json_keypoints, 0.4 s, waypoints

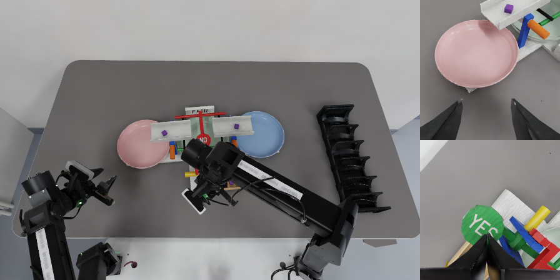R 205 3 174, 0 11 -99, 71 70 8, 0. L 240 303 172, 67 -37 -65, -49 -87 -1, 44. Camera 16 7 896, 43 -1 -90, 1 -100 1
{"right": {"points": [205.0, -10.6, 293.1, 198.2, -3.9, 173.0, 212.4, 10.1, 174.7]}, "left": {"points": [159.9, 347.4, 249.3, 224.6, 275.3, 171.6, 255.8, 331.2, 172.1]}}

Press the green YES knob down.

{"right": {"points": [195.2, -9.0, 266.8, 190.2, -6.6, 146.5, 203.8, 8.0, 147.9]}, "left": {"points": [159.8, 347.5, 249.2, 224.6, 275.3, 171.5, 255.9, 331.4, 172.1]}}
